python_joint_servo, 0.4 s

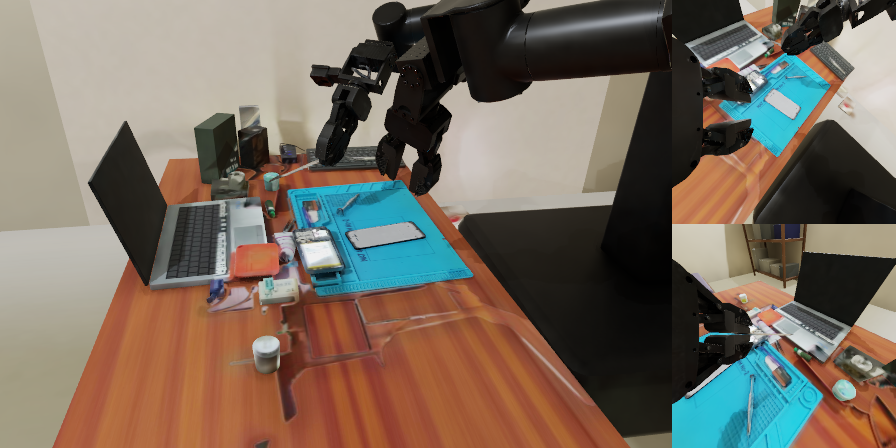R joints -11 -6 -22 -72 -63 66 -14, 461 -204 148, 50 47 -73, -48 -55 -69, 3. L joints -30 38 -61 -94 -31 -4 -59, 356 42 199, -1 -45 -90, -70 64 -31, 32. Camera 571 820 555, -11 -87 -48, -99 13 -1
right.servo_j([-0.193, -0.105, -0.384, -1.252, -1.096, 1.151, -0.237])
right.gripper.move(0.003)
left.servo_j([-0.532, 0.663, -1.063, -1.638, -0.535, -0.065, -1.033])
left.gripper.move(0.032)

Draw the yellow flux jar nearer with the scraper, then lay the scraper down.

right.servo_j([-0.164, -0.009, -0.411, -1.278, -1.335, 0.775, -0.520])
right.gripper.move(0.000)
left.servo_j([-0.532, 0.663, -1.065, -1.637, -0.534, -0.071, -1.033])
